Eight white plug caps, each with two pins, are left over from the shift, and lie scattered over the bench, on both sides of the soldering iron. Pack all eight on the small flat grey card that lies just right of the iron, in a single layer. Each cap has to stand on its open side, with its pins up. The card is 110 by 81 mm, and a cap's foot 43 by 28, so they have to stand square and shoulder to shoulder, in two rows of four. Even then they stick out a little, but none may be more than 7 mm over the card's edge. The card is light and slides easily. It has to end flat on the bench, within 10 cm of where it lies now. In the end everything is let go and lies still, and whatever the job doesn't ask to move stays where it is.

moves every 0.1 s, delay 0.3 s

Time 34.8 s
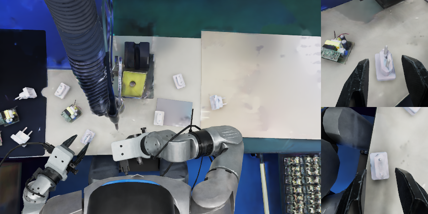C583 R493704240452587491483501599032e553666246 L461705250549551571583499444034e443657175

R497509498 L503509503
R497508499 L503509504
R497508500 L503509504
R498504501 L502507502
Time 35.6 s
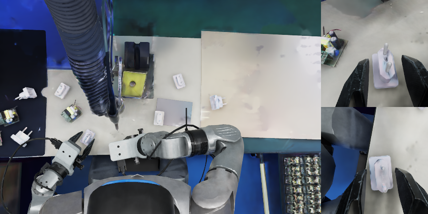C583 R491710239452587491483501599032e553666247 L463710252549552570583498444034e443662177

hold
hold
hold
hold
R500500500500499500467 L500500500500500500466
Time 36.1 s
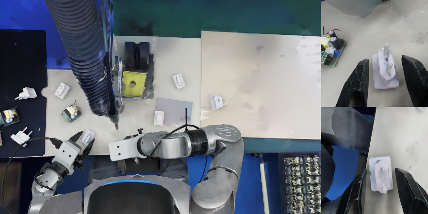C583 R491710239452587491483501599032e553666247 L463711253549552570583498444034e443663177

R500500500500499500467 L500500500500500500466
R499500500500499500482 L500500500500500500481
R500500500500500500488 L500500500500500500489
R500500500500500500488 L500500500500500500489
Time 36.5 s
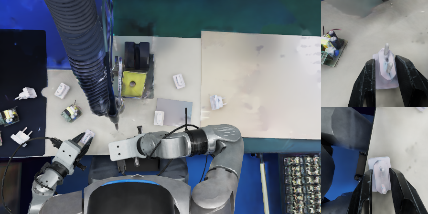C583 R491710239452587491483501598015e553666247 L463711253549552570583498444016e443663178

R500500500500500500488 L500500500500500500489
R500487500500496500490 L500495500
R501475500500492500490 L500490501500501500490
R505464501500487500490 L501490501500502500490
R509461501499485500490 L501492501500502500490
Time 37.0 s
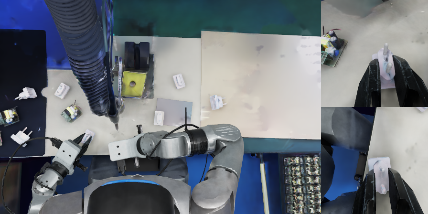C583 R491710240452587491482501598012e553665248 L463711253549552570583498444013e443662178

R510468502498487500490 L501495500
R515472505498486501490e520459511 L503495500500503500490
R520474510498484502490e528453504 L505496500500504500490
R517481508498487501490 L505496499500504500490
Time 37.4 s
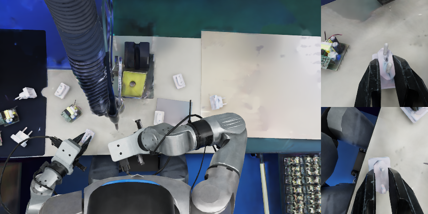C583 R493699242454588485468499595012e554657254 L463708253549553569582499442013e442661178

R517488508498485502490 L518494495500508499490
R524491515499483501490 L531492490500512499490
R520494516501488501490 L525493491500510500490
R517496514501486501490 L528495492500511500490
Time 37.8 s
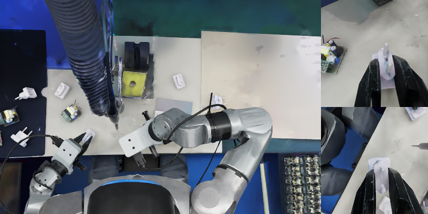C583 R500691245457587476453501588012e562643255 L465707253552553567579499439013e441661178

R521498515500485501490 L534497492500514499490
R520499516501489500490 L531497494500512499490
R520501515501487501490 L533500497500513499490e503514509
R521503516500485500490 L537503500500515499490e504521515
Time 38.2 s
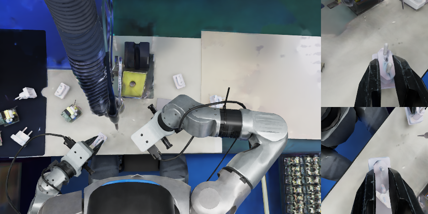C583 R508689249462587468438502578013e567639252 L475705250561553559570499429013e440661179

R517503515501490500490 L529503499500512499490
R517505513501489500490 L526505496499511499490
R518507512500486501490 L528506497499511498490
R519510515500484501490 L526504495499510499490
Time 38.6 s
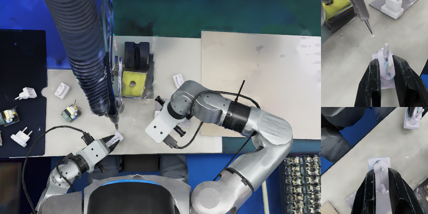C583 R516690254468587462426502567013e568638250 L486706251570552550558500419013e440666183

R517512514500483501490 L521503489498508500490
R514513511501484500490 L514501486499506500490
R512514509501485500490 L512497487500505500490
R509514507501485500490e486502510 L508496489501503500490
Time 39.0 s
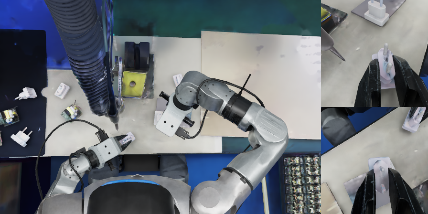C583 R522693257475586456415502552013e567641251 L494708250575552541549499413013e441671187

R507514506500486500490e484501511 L506496491
R505513505500490500490 L503497494
R503512503500494501490 L504496496
R502509504501497501490 L503496497
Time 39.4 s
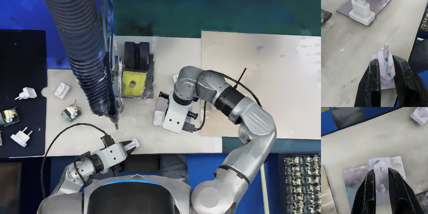C583 R525699259485587452405502533013e562644254 L497708246576553537545498411013e441670187

R501506503e494497505 L503496498
R500505503500499500490e494495505 L504497498
R501506503 L503498499
R499506503500500501490 L503499499
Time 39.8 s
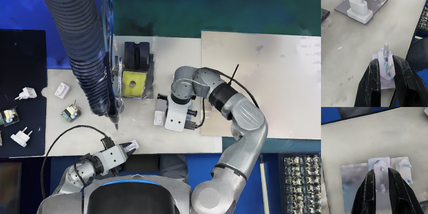C583 R526703260490586451403502523013e559645256 L497708245576553537545499411013e441669186

R500505504 L503500499
R500504503 L502500499
R500501503 L502499500
R500499503 L502498500
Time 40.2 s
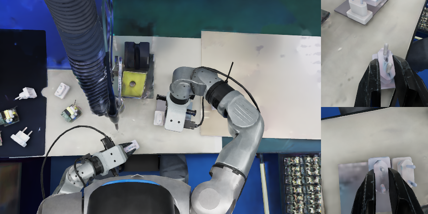C583 R526705260492586450402502520013e556645258 L497708245576553537545499411013e441669186

R500499502 L502498500
R500499503 L502499499
R500499503 L502499500
R500499502
